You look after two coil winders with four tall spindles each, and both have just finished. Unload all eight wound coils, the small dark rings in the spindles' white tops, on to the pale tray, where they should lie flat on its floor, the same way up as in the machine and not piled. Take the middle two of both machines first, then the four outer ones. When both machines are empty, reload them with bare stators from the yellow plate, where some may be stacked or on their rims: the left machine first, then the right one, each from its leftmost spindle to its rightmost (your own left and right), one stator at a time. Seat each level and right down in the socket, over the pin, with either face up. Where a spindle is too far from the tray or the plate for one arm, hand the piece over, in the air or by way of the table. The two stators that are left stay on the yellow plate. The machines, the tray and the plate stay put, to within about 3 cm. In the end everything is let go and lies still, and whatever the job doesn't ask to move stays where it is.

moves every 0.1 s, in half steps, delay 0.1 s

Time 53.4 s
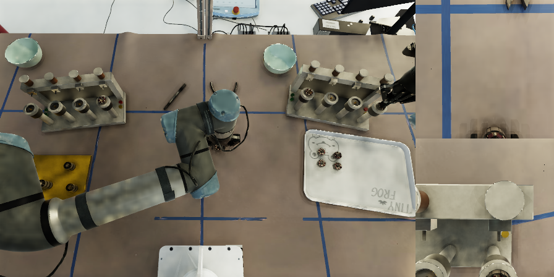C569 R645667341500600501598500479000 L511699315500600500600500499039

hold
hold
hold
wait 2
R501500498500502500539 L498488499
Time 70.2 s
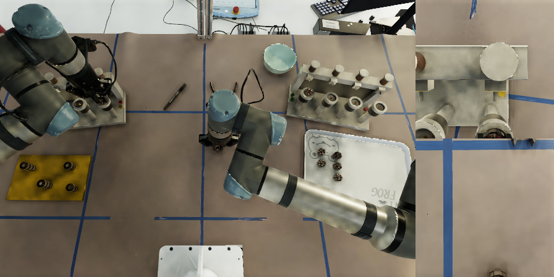C569 R510699315500600500600500499025 L413668346500600500599500513025

R502500501500500500475
R502488501 L500500500
R502476501 L500498500
R508448499 L500492500
R515422497 L500488500
R551402486500502500490 L500476500
R583388478500504500490 L501466498
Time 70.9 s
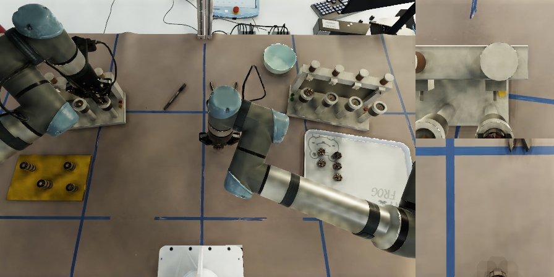C569 R511694315500600500600500499025 L413668346500600500599500513025

R625396465500506500490 L515454497
R658408455500508500490 L532448491
R681428447500510500490 L576458480501502498490
R696444441500512500490 L613472468501504498490
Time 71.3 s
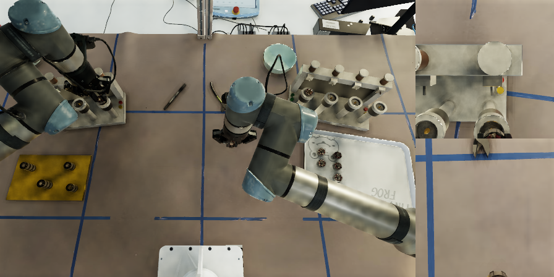C569 R524682312500600500600500497025 L414664345500600500599500513025

R705460440500514500490 L654498454
R709474438500514500490 L682520446500508500490
R709488438500514500490 L700536439500508500490
R709500438500514500490 L710548436500510500490
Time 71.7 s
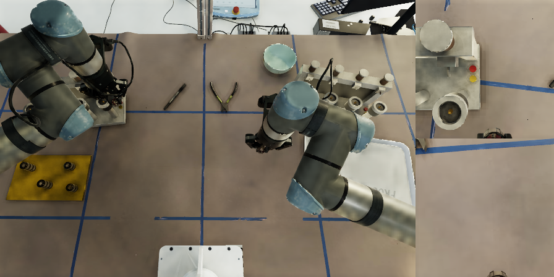C569 R548677305500600500600500492025 L430663340500600500599500511025

R709514438500512500490 L711556435500510500490
R709526438500512500490 L714558434500510500490
R705540440500512500490 L715560433500510500490
R699552441500510500490 L715560433500510500490
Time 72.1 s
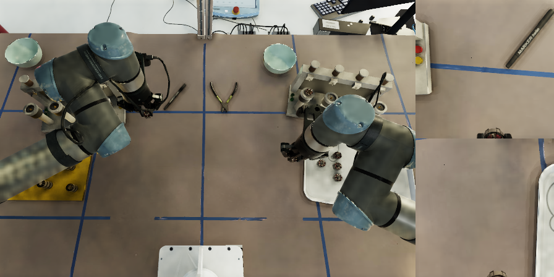C569 R573679298500600500599500487025 L455670333500600500600500507025

R671566447500508500490 L715560433501510498490
R645576455500506500490 L715562433501510498490
R603578468 L714566434501510498490
R567578478 L711570435500508500490
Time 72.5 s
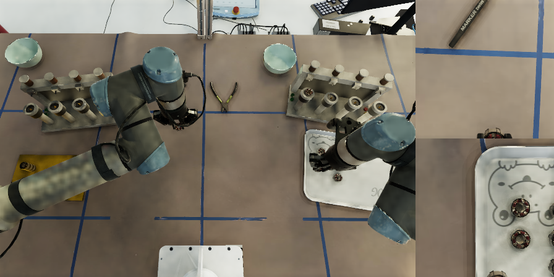C569 R594686292500600500599500483025 L480678325500600500600500503025

R538568486 L691576442500506500490
R520556493 L668582448
R511542496 L625580462
R505532496 L586578473
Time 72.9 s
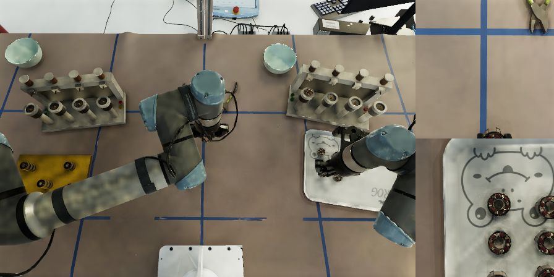C569 R600694290500600500598500482025 L503687318499600500600501501025

R501520498500500500514 L552566484
R498512499502500501514 L530556490
R498506499502500501514 L516542495
R498504499500500500514 L510530497
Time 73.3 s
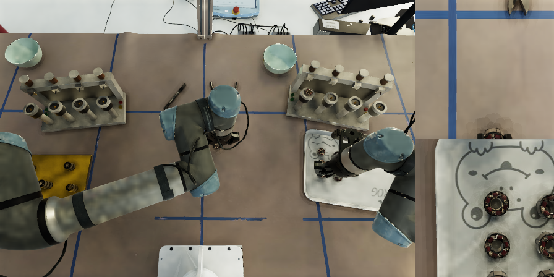C569 R601697290500600500598500482026 L511696315499600500600501500025

R500502500500500500512 L506518499501502498514
L504510501501502498514
L504502501501502498514
L503500500500502500514
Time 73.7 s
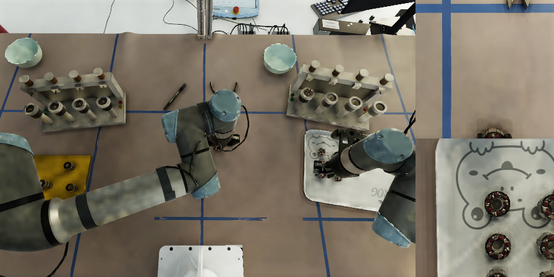C569 R601698290500600500598500482039 L511699315500600500600500500025

L503500500500502500513
hold
hold
hold
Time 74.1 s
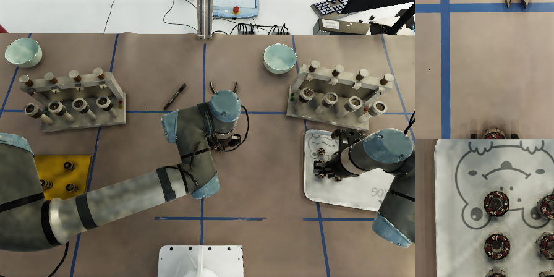C569 R601698290500600500598500482039 L511699315500600500600500499039

hold
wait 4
R500486500 L499486502
R500472500 L499472502
R482446504 L481450495
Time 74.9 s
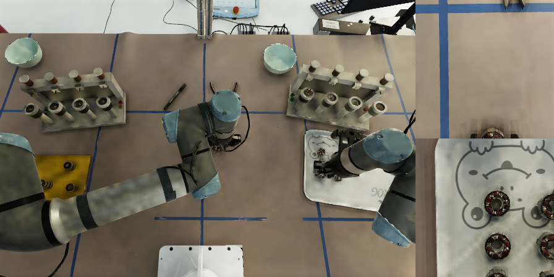C569 R601697290500600500598500482039 L512699315500600500600500499039

R467424507 L464430490
R418418518500498500500 L415420480
R374418527500494500500 L374418467
R334430537500492500500 L337422456
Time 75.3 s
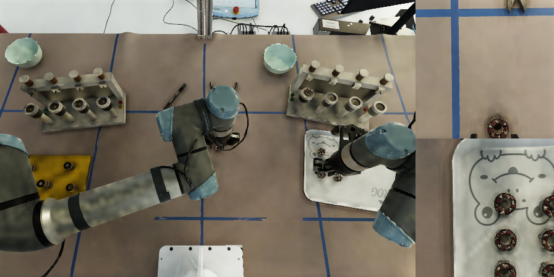C569 R596690291500600500598500482039 L508692313500600500600500499039

R307442541500490500500 L310430448
R290456544500488500500 L294436443
R281466546500486500500 L287442440
R278478547500486500500 L282448439
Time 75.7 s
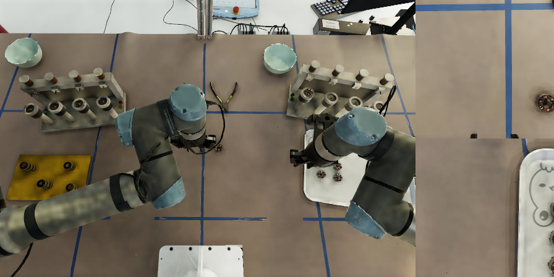C569 R575683295500600500599500486039 L487683307500600500600500499039

R275484547500484500500 L281450438
R272492548500486500500 L281454438
R272500548500486500500 L282456436
R276510546500486500500 L280458435
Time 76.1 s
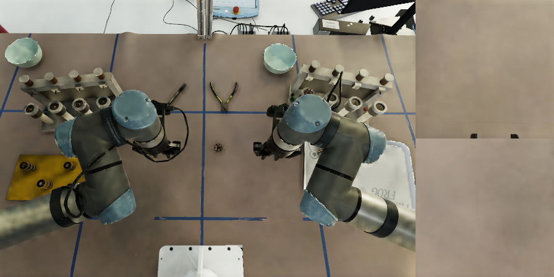C569 R548681301500600500600500493039 L462678300500600500600500499039

R282520545500488500500 L280460435
R312534538500490500500 L280462435
R342546533500494500500 L282464436
R389552523 L282466436
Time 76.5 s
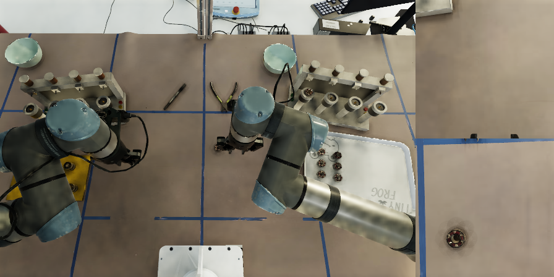C569 R522683307500600499600500498039 L435674292500600500600500499039

R425552516 L282468436
R457540510 L280470435
R476528505 L280472435
R489516501 L281476434
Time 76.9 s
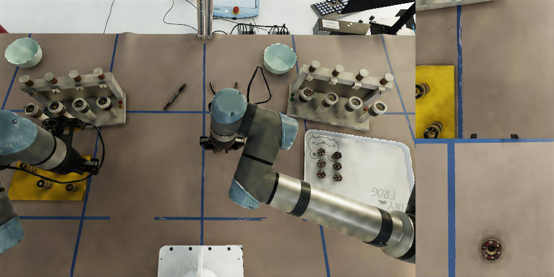C569 R512689309500600499600500499039 L409670285500600500600500499039

R494508501 L281478434
R497504500 L286480434
L290480435
L314482444
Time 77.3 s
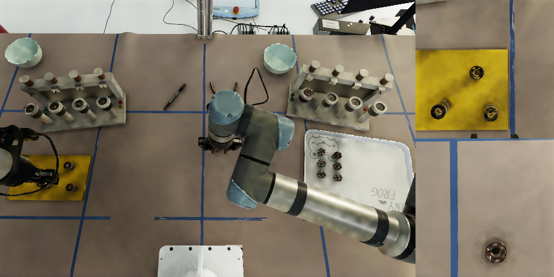C569 R511690309500600499600500499039 L383668277500600500600500499039

L338484449
L372488460
L400492469
L435494480
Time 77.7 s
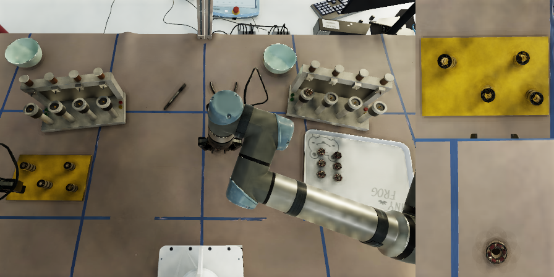C569 R510690309500600500600500499039 L363666271500600500600500499039

L460496487
L478496493
L488498496
L491498498
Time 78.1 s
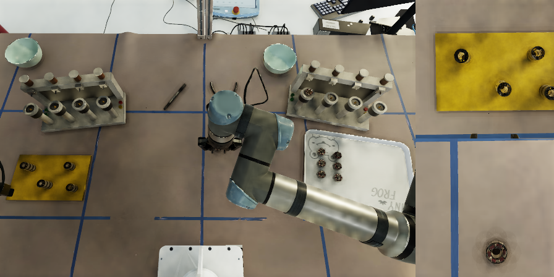C569 R510690309500600500600500499039 L357666269500600500600500499039

L494498498
L496498499
hold
hold
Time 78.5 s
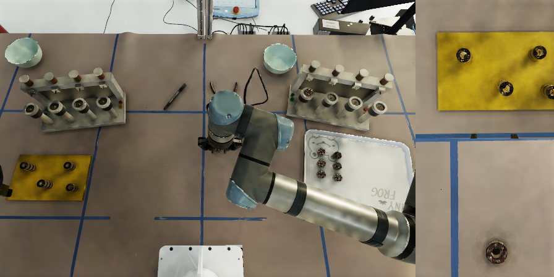C569 R510690309500600500600500499039 L357666269500600500600500499039

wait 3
R500508513 L497508508
R502516524 L493514515
R500530536 L480534535
R500542546 L470552555
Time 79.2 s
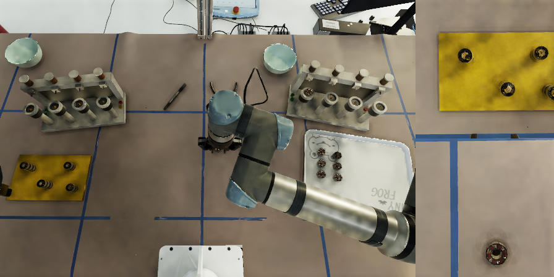C569 R510691310500600499600500499039 L356666269500600500600500499039

R501546538 L458572578
R501546528 L450586592
R501538518 L450584592
R501530511 L453578585
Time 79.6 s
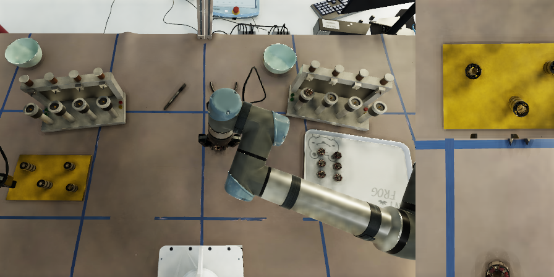C569 R511696314500600499600500499039 L351674277500600500600500499039

R501518508501498498460 L462562569
R501510506501498498460 L472548554
R500504503501498498460 L482532537
L490518523
